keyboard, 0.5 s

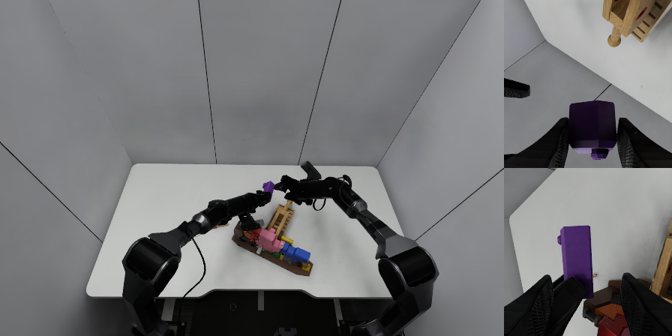R 125 744 509, -57 70 43, 69 69 -21, 48. L 62 783 508, 66 49 57, -69 70 20, 34. Camera 970, 2 77 63, 100 -2 0

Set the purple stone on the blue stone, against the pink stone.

L> s1 x34
